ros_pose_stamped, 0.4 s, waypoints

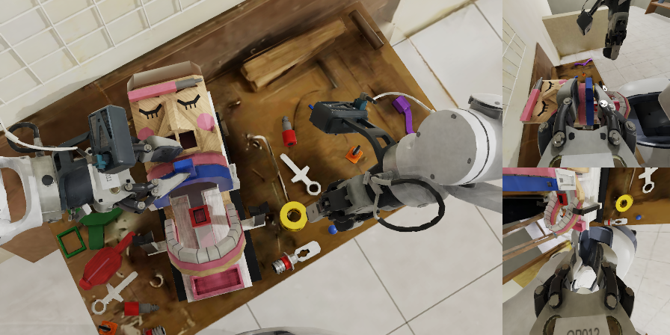R 314 -130 254, 2 57 -82, 2 -82 -57, 33. L 406 32 319, 2 -96 -27, -100 -1 -2, 26. Camera 175 1 1114, 25 -6 -97, -25 -97 0
right_pose: {position: {x: 0.3137, y: -0.1299, z: 0.2540}, orientation: {x: -0.954, y: -0.006, z: -0.014, w: 0.298}}
right_gripper: {position: 0.0326}
left_pose: {position: {x: 0.4055, y: 0.0319, z: 0.3188}, orientation: {x: 0.561, y: -0.563, z: 0.437, w: 0.420}}
left_gripper: {position: 0.0260}

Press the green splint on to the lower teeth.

right_gripper: {position: 0.0334}
left_pose: {position: {x: 0.4009, y: 0.0709, z: 0.3154}, orientation: {x: 0.590, y: -0.541, z: 0.437, w: 0.409}}
left_gripper: {position: 0.0270}
